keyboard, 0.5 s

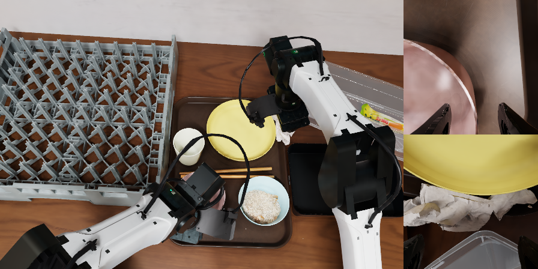R 228 776 451, 20 98 9, -24 -4 97, 74. L -6 798 190, 17 97 16, -21 19 -96, 37. Camera 846, 1 89 46, 100 -1 0

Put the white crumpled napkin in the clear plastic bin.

R> f8 x1 L> x1
